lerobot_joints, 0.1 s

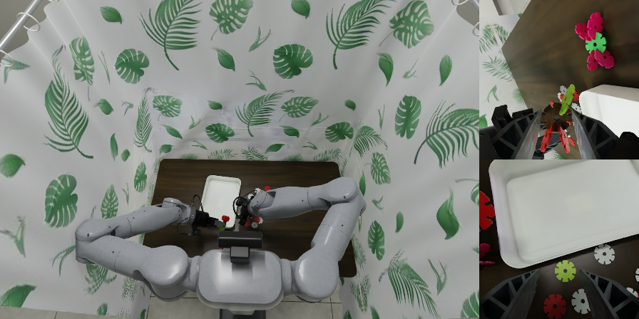R joints -2 -58 -39 -109 89 24 -13, 338 18 76, 18 43 -89, 92 -39 0, 39. L joints 19 -18 26 -110 75 -26 21, 274 93 116, 1 -81 -59, 33 56 -76, 31. Camera -122 -12 1320, 52 3 -85, 3 -100 -1
{"right_j1.pos": -1.5, "right_j2.pos": -58.0, "right_j3.pos": -38.7, "right_j4.pos": -108.5, "right_j5.pos": 89.4, "right_j6.pos": 23.8, "right_j7.pos": -13.3, "right_grip.pos": 49, "left_j1.pos": 19.0, "left_j2.pos": -17.8, "left_j3.pos": 25.5, "left_j4.pos": -109.9, "left_j5.pos": 75.2, "left_j6.pos": -26.5, "left_j7.pos": 21.1, "left_grip.pos": 39}

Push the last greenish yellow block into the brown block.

{"right_j1.pos": -3.5, "right_j2.pos": -59.2, "right_j3.pos": -39.6, "right_j4.pos": -105.6, "right_j5.pos": 88.0, "right_j6.pos": 22.4, "right_j7.pos": -12.2, "right_grip.pos": 50, "left_j1.pos": 19.0, "left_j2.pos": -17.8, "left_j3.pos": 25.5, "left_j4.pos": -109.9, "left_j5.pos": 75.2, "left_j6.pos": -26.5, "left_j7.pos": 21.1, "left_grip.pos": 31}
